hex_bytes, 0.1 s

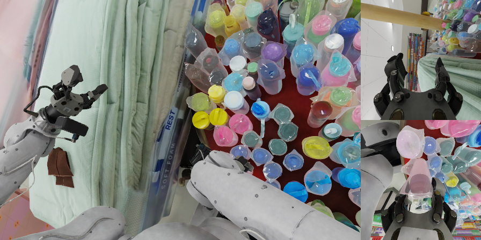R -149 711 -36, 0 100 1, 60 0 80, 55. L -452 401 208, 77 10 63, 3 98 -20, 75. Camera 977, -43 88 18, 90 44 0

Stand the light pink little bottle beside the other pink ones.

7FC7FF8A28018007F8B3F8008008008008008005F3
